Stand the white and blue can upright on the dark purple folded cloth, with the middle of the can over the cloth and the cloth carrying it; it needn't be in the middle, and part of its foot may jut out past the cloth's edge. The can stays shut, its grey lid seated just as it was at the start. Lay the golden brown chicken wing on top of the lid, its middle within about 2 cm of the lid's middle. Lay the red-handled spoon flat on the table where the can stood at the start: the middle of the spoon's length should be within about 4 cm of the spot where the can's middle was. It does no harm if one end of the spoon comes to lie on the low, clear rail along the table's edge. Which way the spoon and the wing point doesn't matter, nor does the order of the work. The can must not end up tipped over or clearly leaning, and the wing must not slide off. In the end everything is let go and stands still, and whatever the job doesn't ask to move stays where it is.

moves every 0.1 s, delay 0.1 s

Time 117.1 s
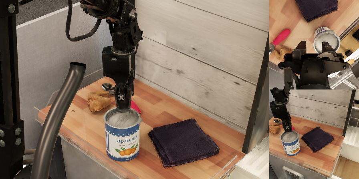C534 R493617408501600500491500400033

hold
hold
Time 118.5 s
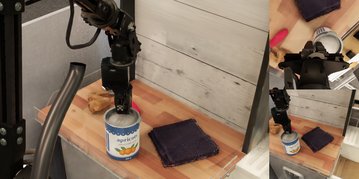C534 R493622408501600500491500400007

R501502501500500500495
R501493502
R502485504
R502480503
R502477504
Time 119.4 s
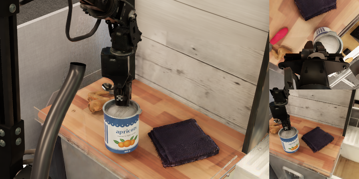C534 R493617408500600497491497400007

R501496502
R501496501
R501496501
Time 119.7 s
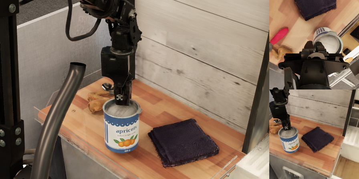C534 R493617408500600498491498400007

R500498501
hold
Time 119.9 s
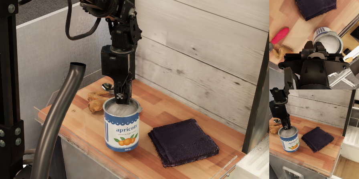C534 R493616408500600498491498400007

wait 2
R508501500
R515502500
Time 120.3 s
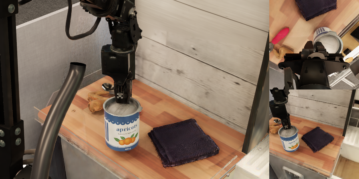C534 R493616408501600498491499400007

R526502503
R535501504
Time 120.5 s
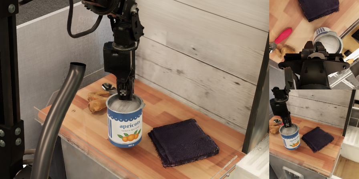C534 R497615410501600500494500400007

R542502505
R545503505
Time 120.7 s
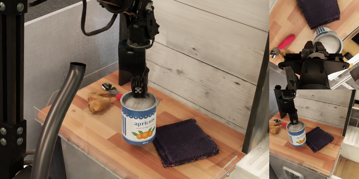C534 R504615411501600500494500400007

R542505505
R538505504
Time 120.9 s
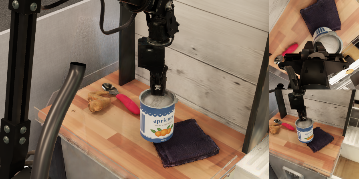C534 R513615413501600499493500400007

R527506501
R519507500
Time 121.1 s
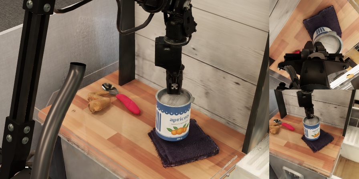C534 R518615413501600499492499400007

R509513497
R502518494
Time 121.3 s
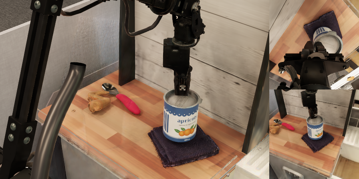C534 R520617414501600500492500400007

R501514494
R501510495
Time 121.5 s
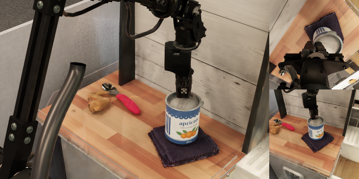C534 R520619414501600500492500400007

R502506497
R502504496
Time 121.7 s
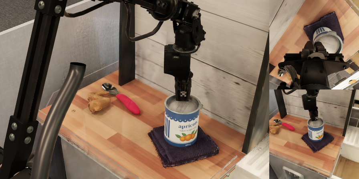C534 R520619414502600500492500400007

R502504496
R502504497
R502503496
R502503497
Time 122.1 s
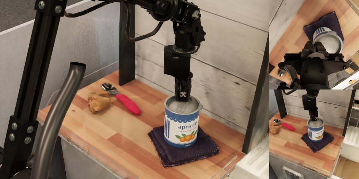C534 R520620413501600500492500400007

R501503498
R500502498
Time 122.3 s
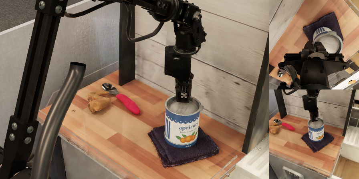C534 R520620413501600500492500400007

R501502499
hold
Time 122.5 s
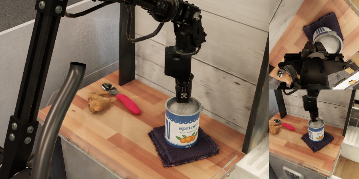C534 R520620413501600500492500400007

hold
R500501500500500500521
R500500499500500500521
R500500500500500500514
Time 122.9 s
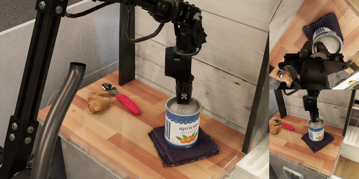C534 R521620413502600500492500400025

hold
hold
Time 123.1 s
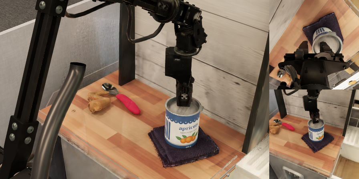C534 R521620413502600500492500400026

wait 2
R501489502
R503479504
R499474507
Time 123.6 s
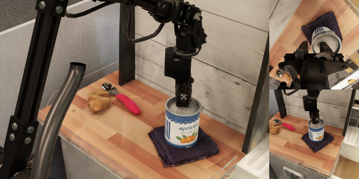C534 R520618412499600497491497400026

R495472509502502499500
R486483513502511499500
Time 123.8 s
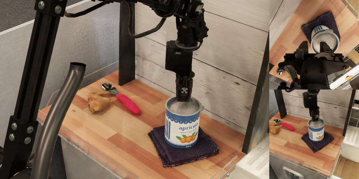C534 R520614412499600497486497401026

R479494518502519498500
R468515523501523499506
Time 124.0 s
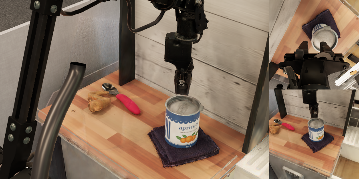C534 R518613414499600497473497404026

R460532525501527499506
R459536528500529500513
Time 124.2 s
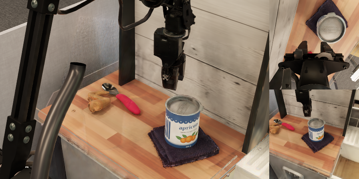C534 R512617421502600502452502413031

R459536530499529501511
R465528527499524500510
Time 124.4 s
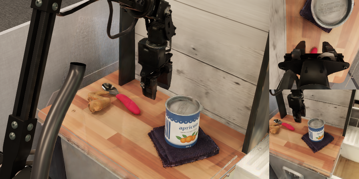C534 R505626425500600499431499427041

R469522523500518500506
R482512516501510500500
